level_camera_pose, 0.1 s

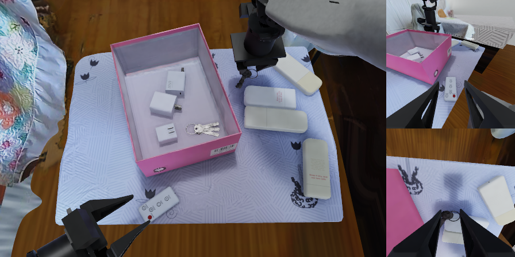R 124 505 371, 0 100 9, 100 -1 10, 37. L -105 460 44, 75 35 55, 59 0 -80, 50. Base. Camera 551, -1 92 40, 100 1 0
R531626343500600509600499510037 L474615261575535555559500420050 B500500500

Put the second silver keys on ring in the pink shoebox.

R531626343499599510599500510000 L474615261575535555559500419052
